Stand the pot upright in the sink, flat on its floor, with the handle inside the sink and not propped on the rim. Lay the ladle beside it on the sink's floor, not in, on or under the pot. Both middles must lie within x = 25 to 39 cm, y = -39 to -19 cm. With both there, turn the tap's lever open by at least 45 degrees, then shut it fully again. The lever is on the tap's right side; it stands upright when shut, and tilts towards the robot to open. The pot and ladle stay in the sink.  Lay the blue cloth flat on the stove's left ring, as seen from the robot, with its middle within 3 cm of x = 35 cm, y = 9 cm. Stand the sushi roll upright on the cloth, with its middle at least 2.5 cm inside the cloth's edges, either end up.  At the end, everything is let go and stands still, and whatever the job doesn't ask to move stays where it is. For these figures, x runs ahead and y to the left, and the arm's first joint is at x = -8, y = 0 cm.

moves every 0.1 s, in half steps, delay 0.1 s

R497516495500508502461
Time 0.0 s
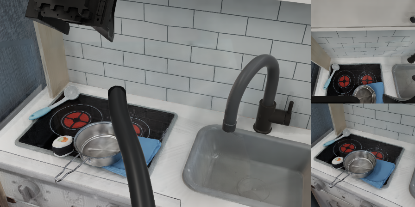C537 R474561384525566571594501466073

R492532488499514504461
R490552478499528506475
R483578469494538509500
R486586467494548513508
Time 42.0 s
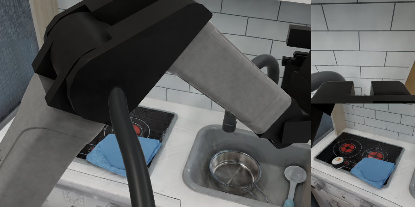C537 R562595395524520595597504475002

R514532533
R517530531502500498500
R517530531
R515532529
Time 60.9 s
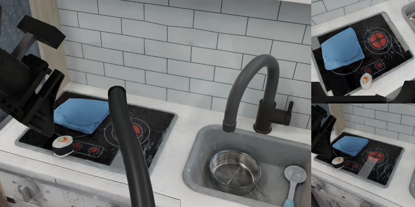C537 R450605380546581536569492428045

R500486488510512500500
R499484492510510500500
R498482498510508500500
R500482502510504500500
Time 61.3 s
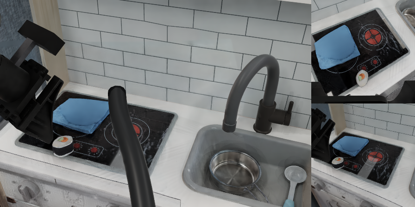C537 R450606378548581533566492425045

R499480504510502500500
R499480504510502500500
R499480504510502500500
R499480504510500500500
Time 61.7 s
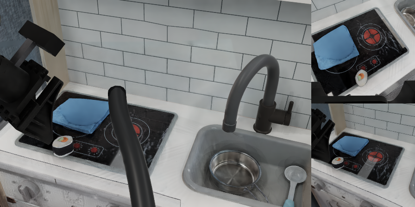C537 R450606378548581534565493424045

R499484504508500499500
R499492504
hold
hold
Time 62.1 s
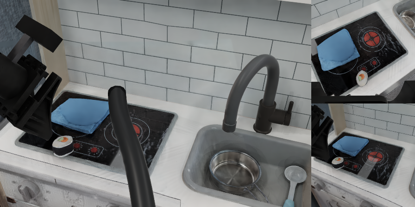C537 R450604378549580536565495424045

hold
hold
hold
R511514508498506502512
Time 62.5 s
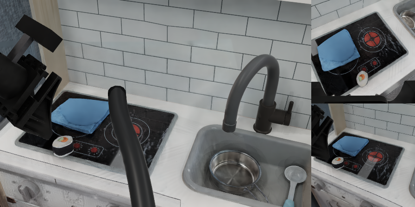C537 R450604378549580536565495424045

R520530514494510501512
R527544517490512500507
R530552515487512502500
R525542519489510502500
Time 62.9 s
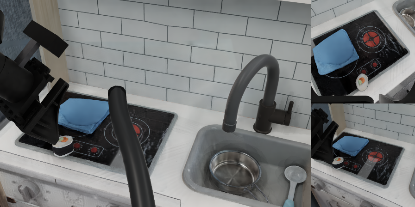C537 R452608380550580533562493422059

R517528517493508503500
R511522518495504503500
R508516524498502502500
R508518522
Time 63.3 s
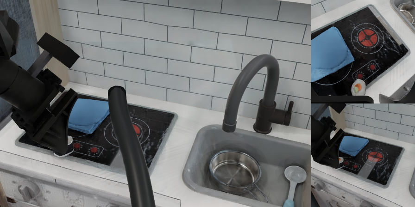C537 R455613380551581528559490420059

R509518520495502503500
R509518520
R509518520495502503500
R506514521
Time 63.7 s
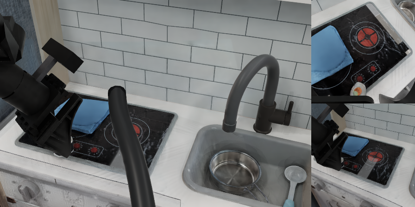C537 R456616381552581526558489419059

R505508519
R502502521
R500502520
R500502520
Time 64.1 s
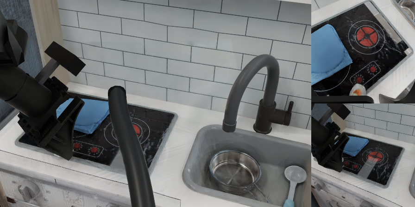C537 R456617380552582525558488419059

R500502520
R501502514
R499502508
hold
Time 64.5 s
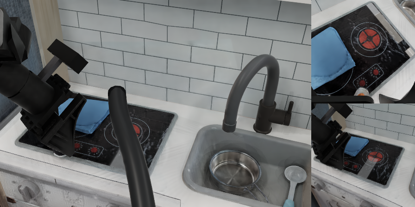C537 R456617383551582525558489419059

hold
hold
hold
hold
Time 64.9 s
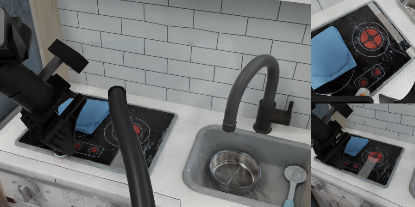C537 R456617383551583525558489420059

R500500500500500500495
R502500500500500500495
R500500500500500500490
R500500500500500500490
R500500500500500500490
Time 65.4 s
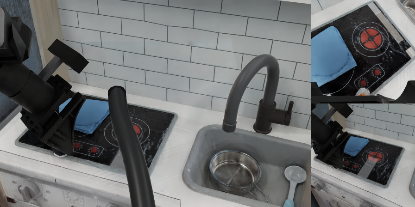C537 R456617383551583525558489420038

R500500500500500500490
R500500500500500500490
R500500500500500500490
R500500498498500500490
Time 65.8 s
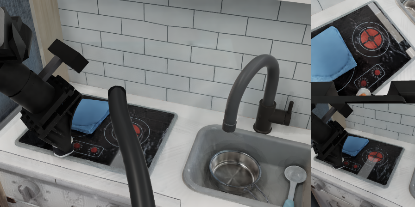C537 R456617383551583525558489420028

R500500498498500500495
R500500500500500500490
R500500498500500500495
R501500496500500500495
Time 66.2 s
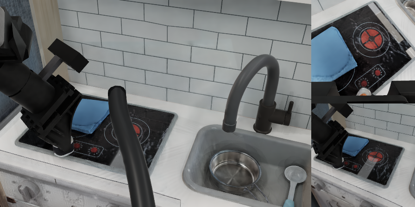C537 R456617383551583525558489420025

R501500496500500500495
R500500498498500500505
hold
hold
hold
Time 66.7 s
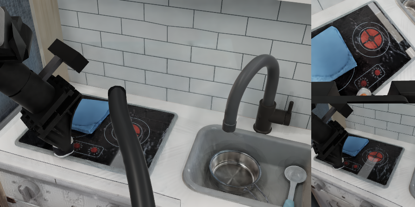C537 R456617383551583525558488420025

hold
R501478506508500499500
R499458514516500501500
R500442522514492501500
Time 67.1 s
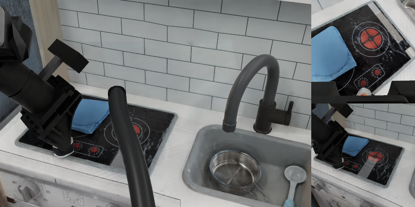C537 R456617383551583525558489420025

R501428531514486501500
R500444547511472498500
R500462557509462497500
R502478567505452497500
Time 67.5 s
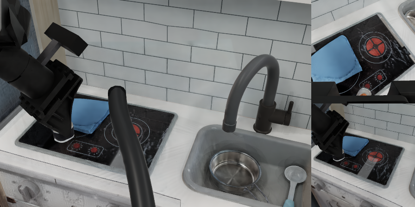C537 R456610389548581534566492426025

R505486574501448496500
R510492581497448495500
R510498579492452497500
R509496573494458497500
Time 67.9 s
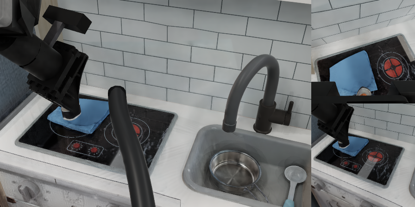C537 R459608402540580545581492443026

R507502564498466498500
R505508554500474498500
R503514541498480500500
R500520522496488499500
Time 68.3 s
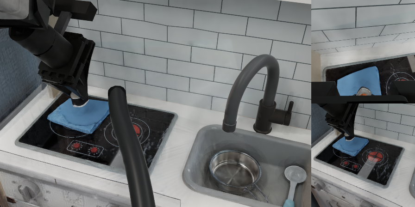C537 R460609411533580549589491455026

R498520512496492499500
R497520506496496499500
R497518506
R497516506498498502500
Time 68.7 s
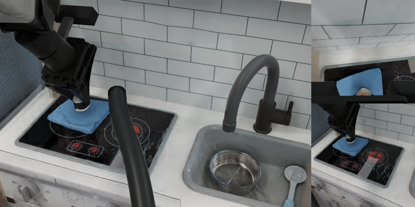C537 R460612411532582547590489457026

R495516505
R495518503496498501500
R497514504
R497508506
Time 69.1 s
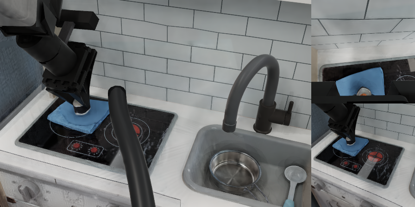C537 R460615411532583546590489458026

R497502504
R497500504
R497502504
R497502504
hold
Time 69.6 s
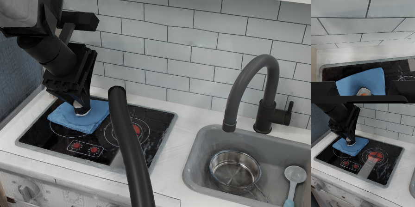C537 R460615411532583546590489458026

hold
hold
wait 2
R500500500502500500526
R500500500502500500526
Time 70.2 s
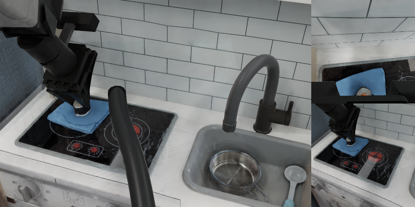C537 R460615411531583546590489458030

R500500500500500500517
hold
hold
hold
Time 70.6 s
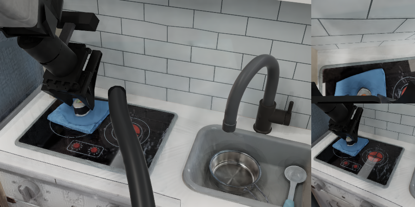C537 R460615412531583546590489458052

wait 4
R499478504506500499500
R501456508513500498500
R498438489512498500500
R497420471512496502500
R492420444509488508500
R486440428504482513500
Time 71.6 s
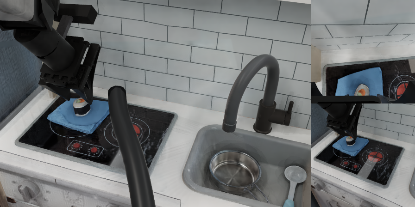C537 R459607409530581550591491460052

R487468425499480514500
R488482433498482514500
R488486441496484509500
R486484451499486508500
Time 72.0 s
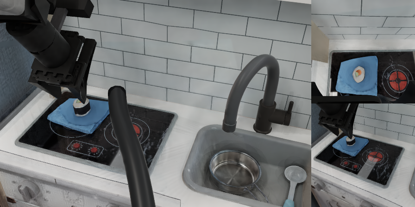C537 R458603400521584550594496467052

R489484459501488506500
R493486462501492506500
R494488464499494506500
R496490467499494504500
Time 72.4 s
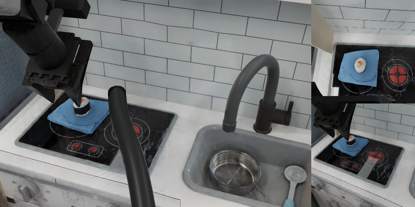C537 R457601396516585550596499472052

R495490469501494504500
R496490467501494504500
R497490469
R498492475
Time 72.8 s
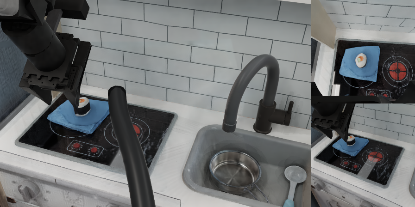C537 R457600393513585550597500475052

R500494480
R499498482
R501498482
R501498482
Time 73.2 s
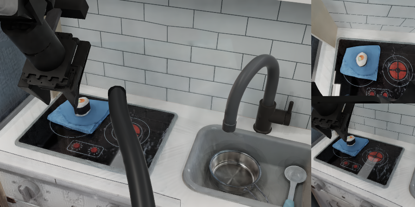C537 R456600393512585551597501476052

R501498482
R500496488
R499496494
hold
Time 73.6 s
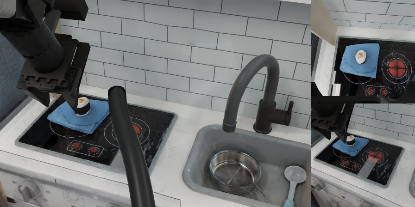C537 R456599391512585551597501476052

hold
hold
hold
hold
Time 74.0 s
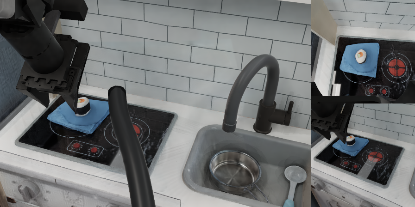C537 R456600390512585551597501476052

hold
hold
hold
hold
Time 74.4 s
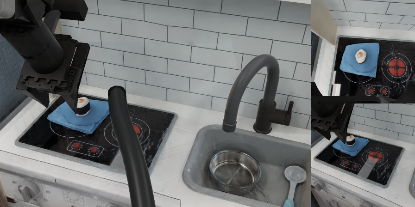C537 R456600390512585551597501476052

hold
hold
hold
hold
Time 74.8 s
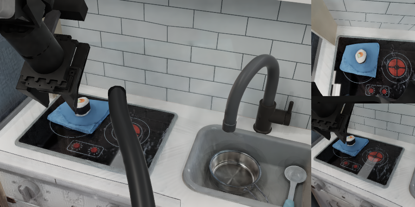C537 R456600390512585551597501476052

hold
hold
hold
hold
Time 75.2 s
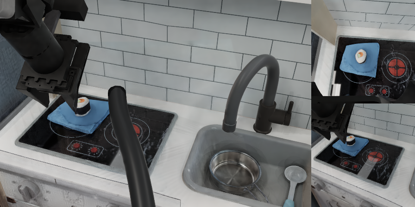C537 R456600390512585551597501476052

done
